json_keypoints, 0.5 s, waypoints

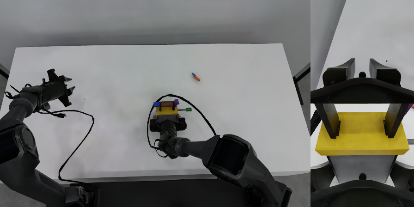R 315 4 54, 67 2 -74, 3 -100 1, 90. L 428 390 170, 61 -17 -77, -77 -37 -53, 26. Camera 20 38 954, 38 2 -93, -1 -100 -2
{"right": {"points": [234.3, 2.2, 142.5, 313.1, 59.2, 53.5, 316.8, -50.3, 54.1]}, "left": {"points": [354.6, 410.8, 262.8, 410.7, 381.9, 158.1, 445.6, 398.6, 182.2]}}

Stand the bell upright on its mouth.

{"right": {"points": [238.6, 3.0, 149.3, 322.3, 39.0, 64.0, 323.6, -30.1, 64.1]}, "left": {"points": [354.7, 410.8, 262.9, 411.1, 382.1, 158.5, 445.5, 398.5, 182.2]}}
